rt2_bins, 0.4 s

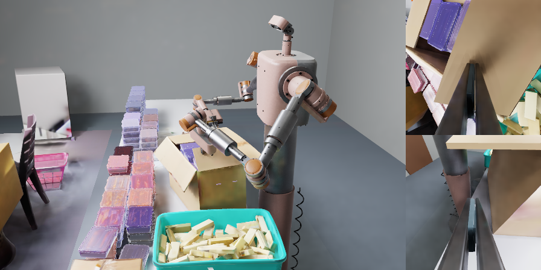R 256 -366 259, -31 83 -47, 94 34 -1, 0. L 388 145 355, -10 -61 -79, -59 67 -44, 0. Camera 563 1774 1029, -10 -93 -34, -99 10 0

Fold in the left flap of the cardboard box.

0 128 128 128 128 128 128 255 131 116 103 128 129 128 255
